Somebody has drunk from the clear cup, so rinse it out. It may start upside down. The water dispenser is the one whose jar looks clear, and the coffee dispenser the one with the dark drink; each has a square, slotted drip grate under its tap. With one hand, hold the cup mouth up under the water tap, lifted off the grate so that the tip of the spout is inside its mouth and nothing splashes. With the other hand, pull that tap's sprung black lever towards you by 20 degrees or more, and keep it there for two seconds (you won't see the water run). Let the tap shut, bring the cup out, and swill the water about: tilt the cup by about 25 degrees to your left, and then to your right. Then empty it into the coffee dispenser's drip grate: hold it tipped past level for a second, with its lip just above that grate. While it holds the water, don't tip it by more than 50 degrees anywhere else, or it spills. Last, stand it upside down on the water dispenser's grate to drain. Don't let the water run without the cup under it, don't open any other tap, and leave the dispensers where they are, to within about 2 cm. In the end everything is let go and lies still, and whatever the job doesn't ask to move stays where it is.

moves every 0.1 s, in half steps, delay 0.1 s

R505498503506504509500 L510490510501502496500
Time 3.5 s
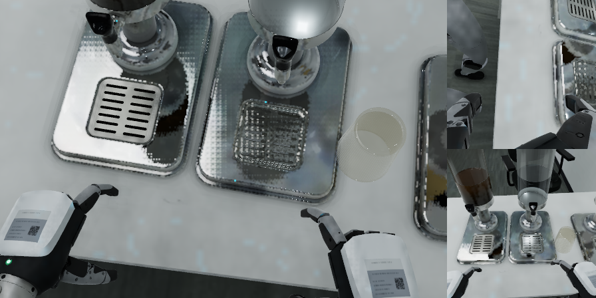C569 R531674277446578531514471595097e544635191 L466683288565576507502489599096e443635209

R510494508512510518500 L518480521504506491500
R521488512523520534500 L537458540507510482500
R530484516529528545500 L549440551509514476500
R536484515531534553500 L562424563509518472500
R540484514530536557500 L567416568508522468500
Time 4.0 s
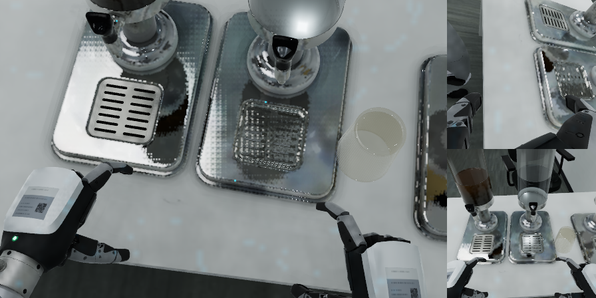C569 R536672280437558551534462586097e543638194 L474674297574567506508483598096e441639216

R542484514528538560500 L564418565506522470500
R544486514526538560500 L558426556503520473500
R546490515524538558500 L541448541498514480500
R546494517524540558500 L529460531497510486500
R549498521522542557500 L513480516496504493500
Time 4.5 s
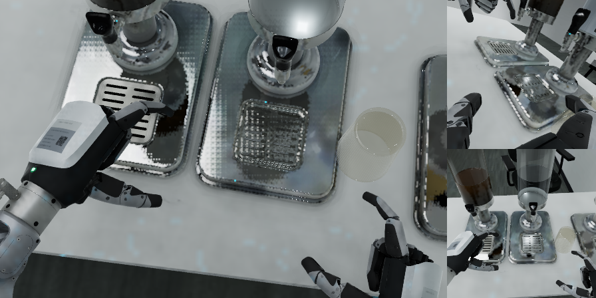C569 R545668284439517578572469562097e539645201 L486659309585552497518477596096e438644229

R549504523520542557500 L505490507
R553510532515544554500 L500496502
R533512524509530535500e482516530 L500494502e499500504
R513510512501514516500e500506512 L500492502e499500504
R496508501e514500499 L502492502e499500504
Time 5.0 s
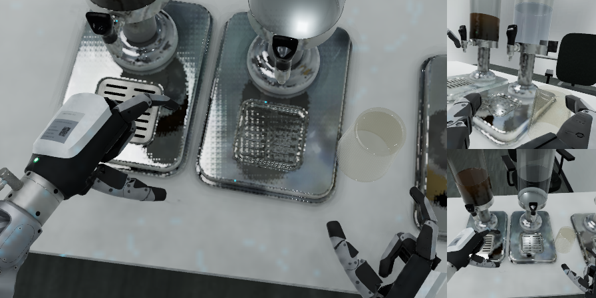C569 R554669289462491592592489537097e534650208 L486659310586551496517478596096e438645231

R514508520504514520500 L500492502
R513506522506514519500e494510522 L501494504e499500504
R509508515503510514500e501506516 L498496502e498500502
R493508504e513500502 Le500500502
R491502504e516498499 Le500500500
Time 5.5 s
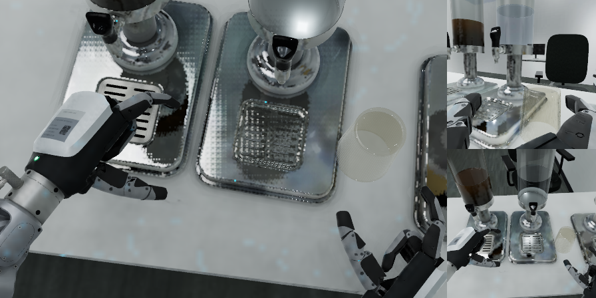C569 R558670291471487595596497529097e535651211 L486658310586551496518478596096e438645232

R506512531497512507500
R504510532497512505500e497510527 Le500500500
R504510522496510503500e504506518 Le500500500
R514518530493516504500
R510512531497514505500e500508531 Le500500500
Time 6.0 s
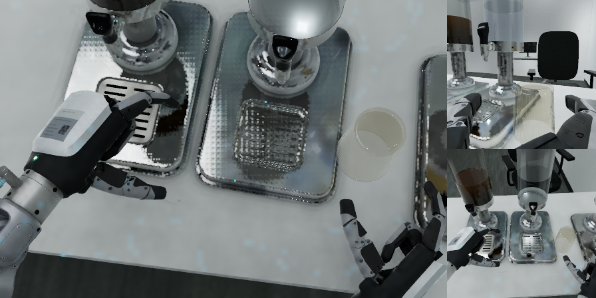C569 R560671296480487597598500520097e535652215 L486658310586551496518477596096e438645232

R509518537493514504500
R503520536489508496500
R500514531493506497500
R495508515495502497500
R493502504
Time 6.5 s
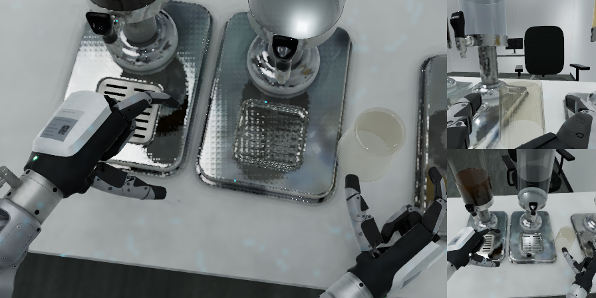C569 R563675302489491599599503511097e535654221 L486658310586551496518477596096e438645232

R489496506
R489494506501496496500
R489494506501496496500
R491496506
R493498505
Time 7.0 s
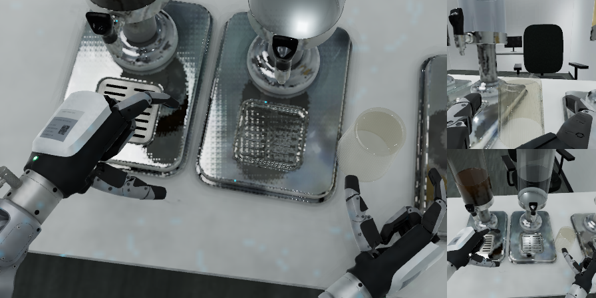C569 R562675302489491599599501511097e535654221 L486658310586551496518477596096e438645231

R496498503
hold
hold
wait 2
R496502521
R496502521e504502518 Le500500502
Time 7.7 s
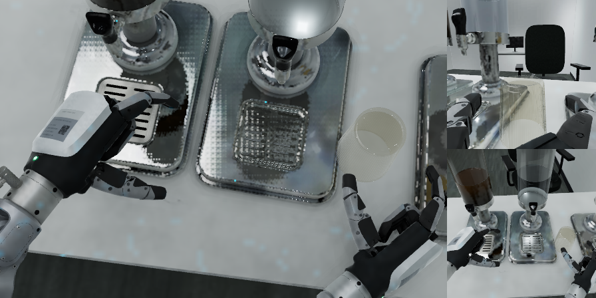C569 R561674303488491599599501512097e535654224 L486658310586551496518477596096e438645231

R493508534498500498500
R492516542496494501500
R497522556496492501500
R498522549496490501500
R500520543496490501500
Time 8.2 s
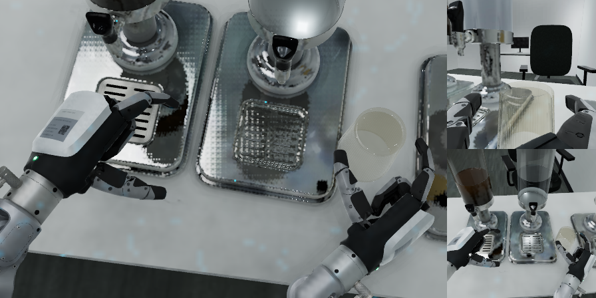C569 R559675314482491598598499518097e536654232 L486658310586551496518477596096e438645231

R500516522496494503500
R504510507
R506506499500502502462
R504502501500502502462
R502502502500502502484
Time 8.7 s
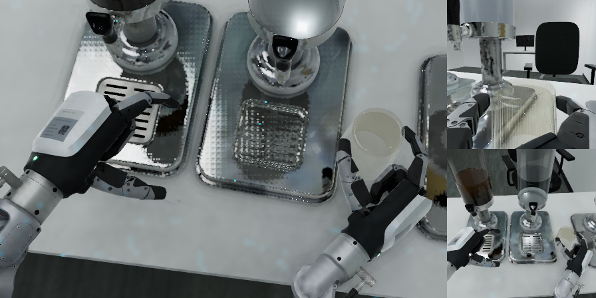C569 R559677317479491597598499521074e537654237 L486658310586551496518477596096e438645231

R500504502498502502489
R502504502498502502489
R500504502498500500489
R500502500
hold
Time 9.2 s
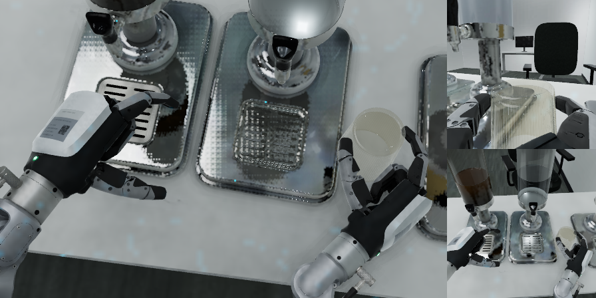C569 R559677317480491598598500520074e537654238 L486658310586551496518477596096e438645231

hold
hold
hold
R508488498502502500490
R514474497504506499490
R518458498501508496490
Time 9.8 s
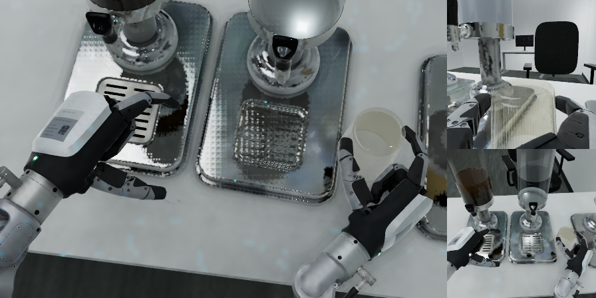C569 R560677317481493598598500519074e537654236 L486658310586551496518477596096e438645231

R516442501502510491490
R510436508495512475490
R503440514486514460490
R496454513476512444490
R496464509475510436490
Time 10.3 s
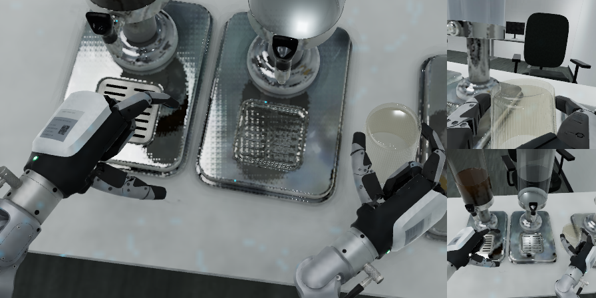C569 R563671317489505599598487512074e538654230 L486658310586551496518477596096e438645231

R491472508474504430490
R489476508475502427490
R485476509477498427490
R484478509479496427490
R483484507479492427490
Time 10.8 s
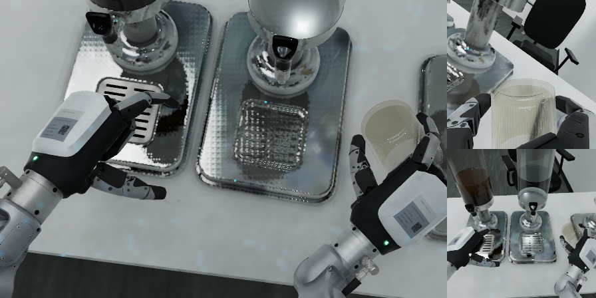C569 R561670318501534594579442520074e540654231 L486658310586551496518477596096e438645231

R481484508479490427490
R479486506481488426490
R479488506483486428490
R477490507483486428490
R477492507485484427490
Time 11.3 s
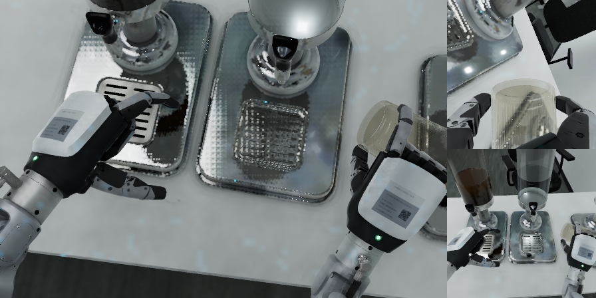C569 R558671318514548587539417540074e545653231 L486658310586551496518477596096e438645231

R477492507487484427490
R477494507487482425490
R476496505489482427490
R476496503489480427490
R474498503491480426490
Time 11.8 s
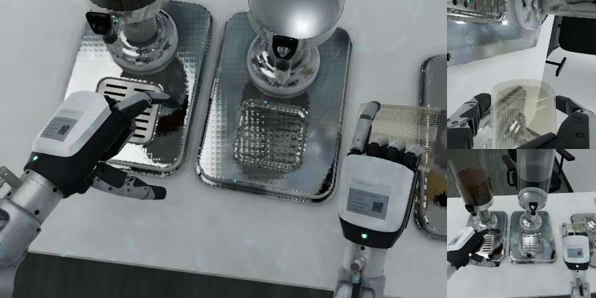C569 R555673318527548583492415552074e549652232 L486658310586551496518477596096e438645231

R476498503493478426490e517492505
R474500501496478427490
R476500501498478427490
R478502500500478427490
R476502501502474428490
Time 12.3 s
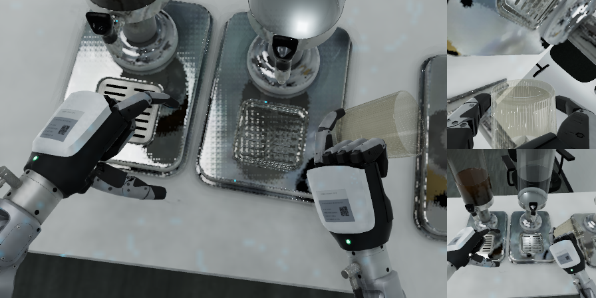C569 R549676317537536586438441552074e554649233 L486658310586551496518477596096e438645232

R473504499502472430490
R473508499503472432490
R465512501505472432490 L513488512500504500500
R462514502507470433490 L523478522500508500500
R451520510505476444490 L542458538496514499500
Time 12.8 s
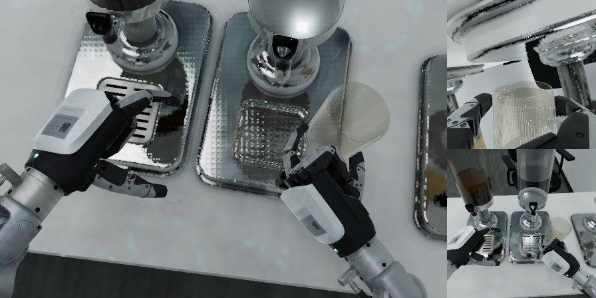C569 R541679317531520593409477535065e558646237 L487657311586551495519477595096e438645235

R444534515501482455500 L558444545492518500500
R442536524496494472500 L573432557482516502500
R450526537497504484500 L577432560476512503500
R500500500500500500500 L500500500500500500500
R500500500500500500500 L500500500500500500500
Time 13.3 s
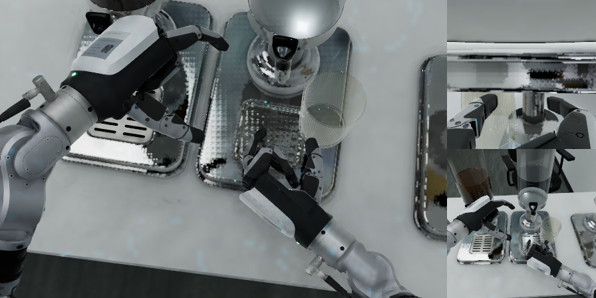C569 R526685320521513597402501521057e556644249 L501643323585550483530482594096e440645256

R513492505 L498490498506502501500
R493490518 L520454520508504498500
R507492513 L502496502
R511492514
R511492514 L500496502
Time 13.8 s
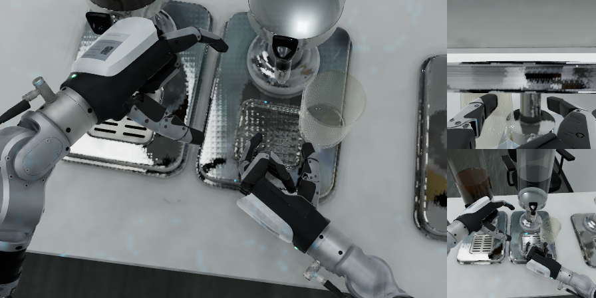C569 R527685319521513597402500521057e556644249 L500643322585550483530481594096e440645256

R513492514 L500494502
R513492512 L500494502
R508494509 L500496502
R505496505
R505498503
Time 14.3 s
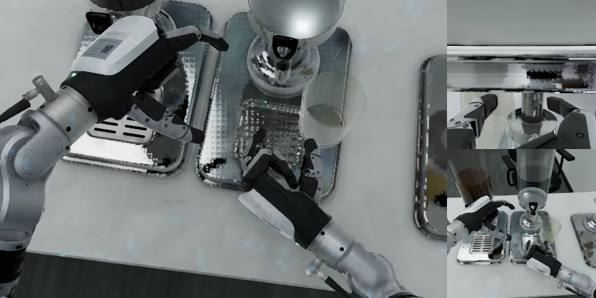C569 R528684320522512597403500523057e556644249 L500643322585550483530481594096e440644256

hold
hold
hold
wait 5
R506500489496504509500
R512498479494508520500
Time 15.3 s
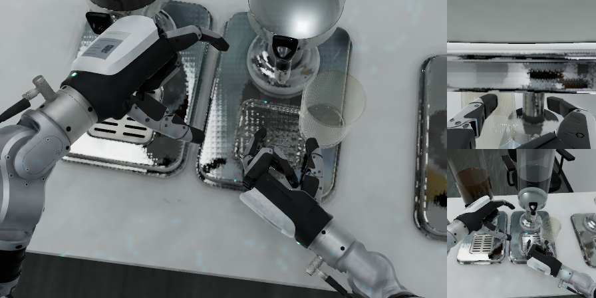C569 R529684320523512597403500523057e557644247 L500643322585550483530481593096e440644256

R525496460489518537500
R530490447486522550500
R537484440483528558505
R535482440484532564505
R527484444482534565508e522494455
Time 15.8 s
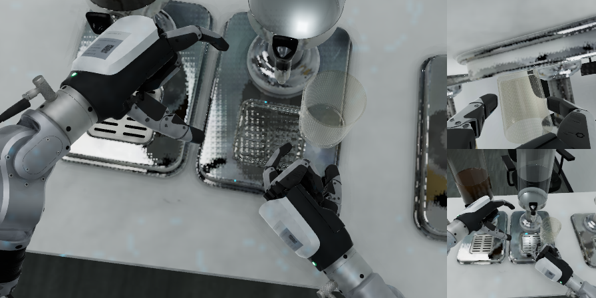C569 R536683311533531589412476540057e562643241 L500643322585550483530481593096e440644256

R526486448482536565508e519492453
R521488453482536563511
R515492454482536563509
R514488467486536562512
R515490473486536562509e502498447
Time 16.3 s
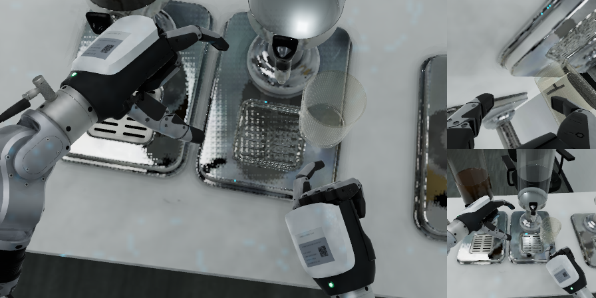C569 R543682300536559572446450568068e565641231 L500643322585550483530481593096e440644256

R513490481488536564512e498500447
R513484491490534563509
R509480504495534564512
R507482505495534564509
R506484509497532566513
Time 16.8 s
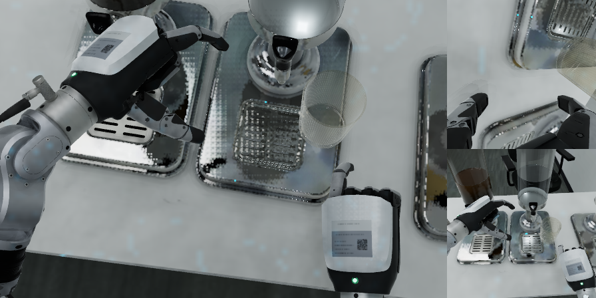C569 R549682297523581554495445583083e565641223 L500643322585550483530481593096e440644256

R505482515499530567510
R504478522506528568507
R506474527510526569500
R504472532516524570500
R505470536522522569500
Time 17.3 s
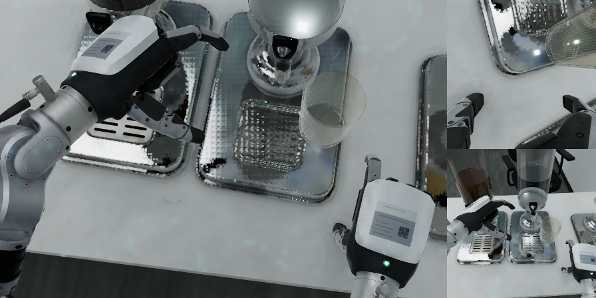C569 R552681300489586551546459579092e563642218 L500643322585550483530481593096e440644256

R504466538528518568500
R507466537531518565500
R507466533535516562500e466520482
R504468532537516562500e461522489
R504466530540514559500
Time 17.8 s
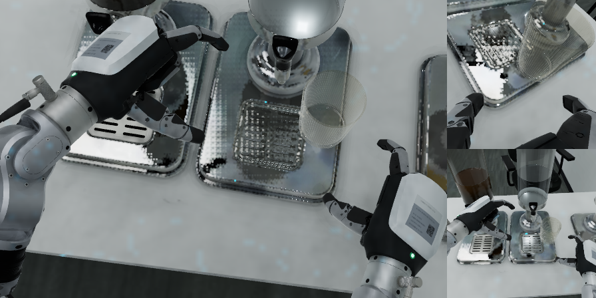C569 R552678307459560569574477563092e557646216 L500643322585550483530481593096e440644256

R504468528542512559500
R500470529546510556500
R496470529549508551500
R493476524542504538500
R489482518534500528500
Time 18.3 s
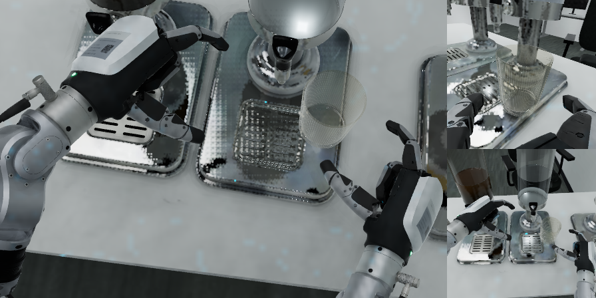C569 R553674315451516585586493551092e550650220 L500643322585550483530481593096e440644256

R489488508519498515500
R488492500509498506500
R487494496
R487492496
R487494496
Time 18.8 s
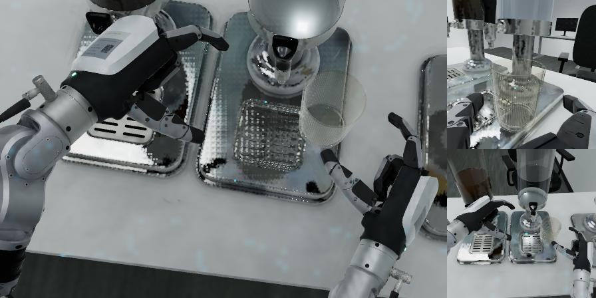C569 R553673316451507587587494550092e548652224 L500643322585550483530481593096e440644256

R487492496
R487494498
R487494498
R492498500
R496498499
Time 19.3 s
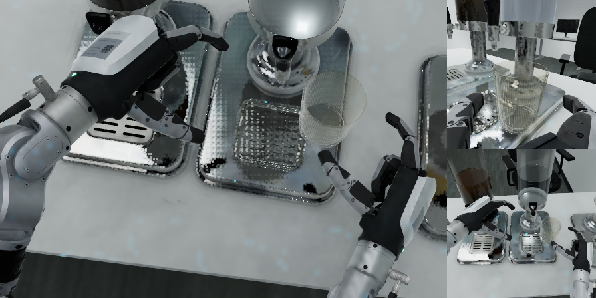C569 R552672316450506586586494551092e548652224 L500643322585550483530481593096e440644256

hold
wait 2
R491502516506496499500
R482504532510492498500
R474510544508488498500
R472516544504484497500
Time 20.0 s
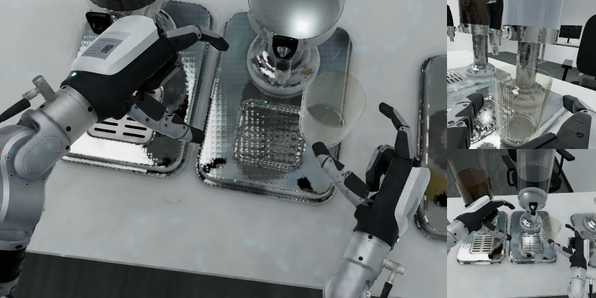C569 R549672321446502584584490554092e547652229 L500643322585550483530481593096e440644256

R473516540500484498500
R475514536498486500500
R484510520498492500500
R494506509
R500502502498498500465
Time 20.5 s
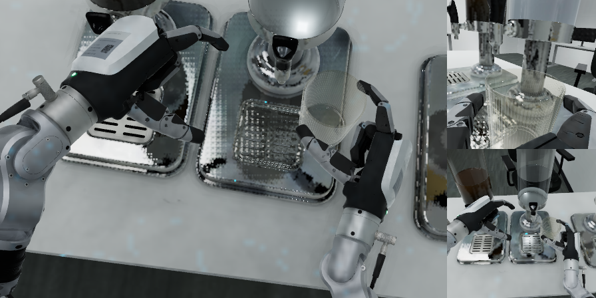C569 R545674327440502580579489560092e545652239 L500643322585550483530481593096e440644256

R498498502500498502465
R499498504500500502480
R500498502500502502480
R498498502500500502480
R498498502
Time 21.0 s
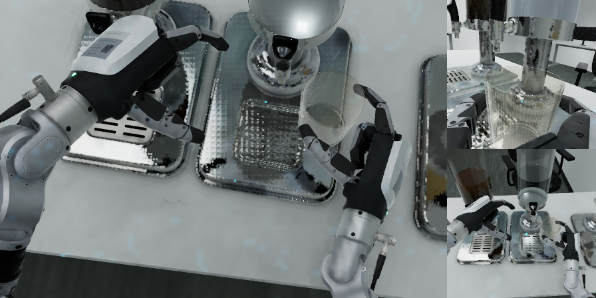C569 R545674327439503579579490561083e545652239 L500643322585550483530481593096e440644256

hold
hold
hold
R500482498500492500490
R499466494500484500490
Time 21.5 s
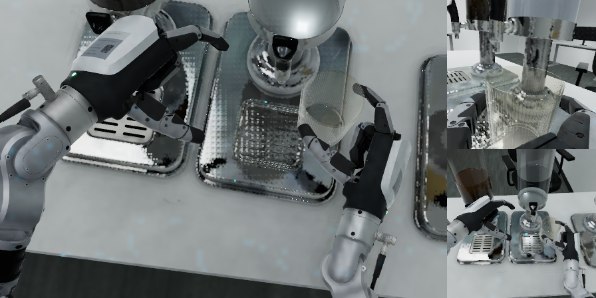C569 R545674327439503579578490561083e546652238 L500643322585550483530481593096e440644256

R494460479502490500490
R485462466
R462486473502500502490 L512496500499498494500
R449506488502498498490 L527492501497496486500
R435512511501488496490 L540484508497494484500
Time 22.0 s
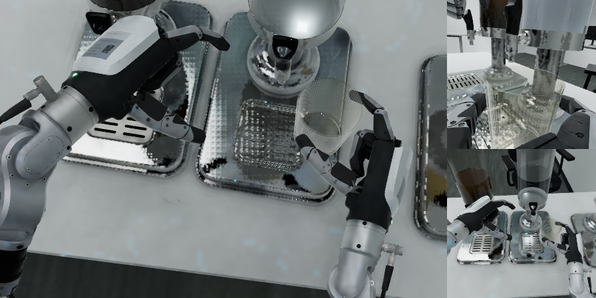C569 R540670322435502576575492565083e548652231 L502642322587547484528481594096e441644258

R431512522499480494490 L546478517499494484500
R440500526499478496490 L542482528491500498500
R445498521498480500490 L535490534482506510500
R460486516501480504490 L528508527475506517500
R470478514503480505490 L523524514475502515500
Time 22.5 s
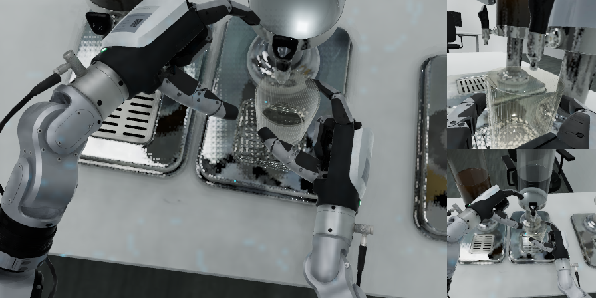C569 R527671328424504565565491576083e546652236 L511637328587545480529485595096e447644266

R485468509504480501490 L513526504484500509500
R495464505506480499490 L504516501491500506500
R501472504504488499490 L502506500
R499480504504496501490
R501486504
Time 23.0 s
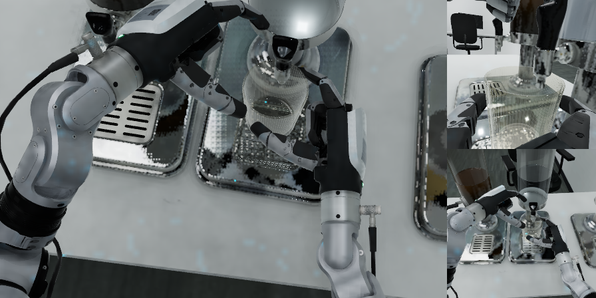C569 R525667329417504555555491583083e549651238 L513640329585547476530494595096e448641270

R503490504
R503490504
R502490502
R504492501
R502492502
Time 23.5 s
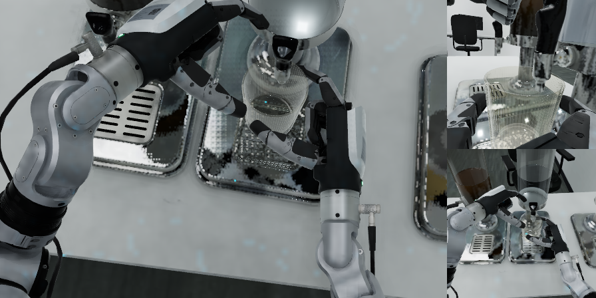C569 R525666329417503556556490583083e548651238 L512640329585547476530494595096e448641271

hold
hold
hold
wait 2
L512506498
L525510495496498503500
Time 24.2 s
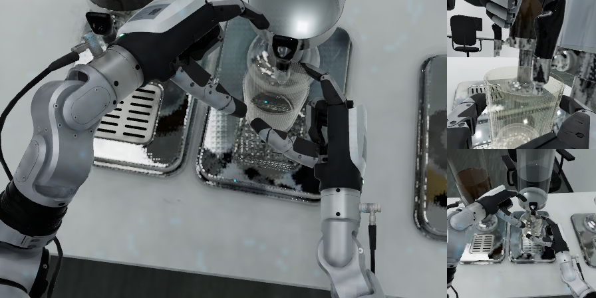C569 R525665329417502556556489582083e548651238 L513640328585547476530494595096e449641271

L533514493497498505500
L535516491497496507500
L533516489
L529512492499498504500
L513506491501502504500
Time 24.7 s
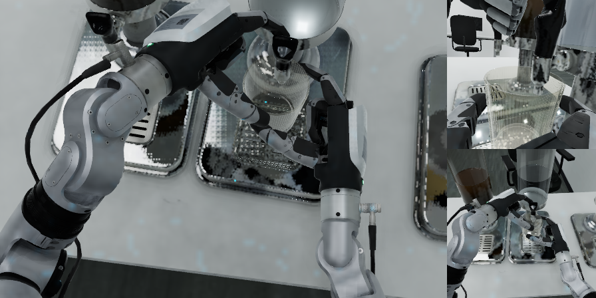C569 R525665329417502556556490582083e548651238 L520643327584549475529498596096e452642272

L502500487500506502500
L491498477502512502500
L487496468500516500500
L487496466500518500500
L489500465498518498500
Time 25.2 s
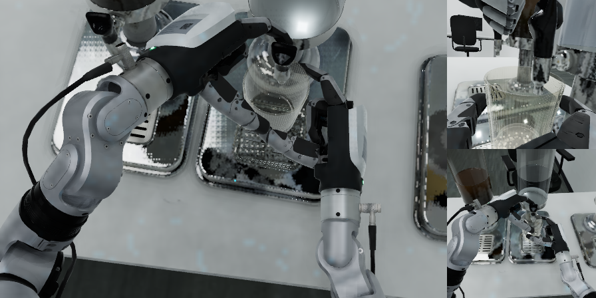C569 R525666329417502556556490582083e548651238 L519643324581551472535497594096e451642271

L492502471498516498500
L495502475498512500500
L498504480498508500500
L501504484496506501500
L501506485496506501500
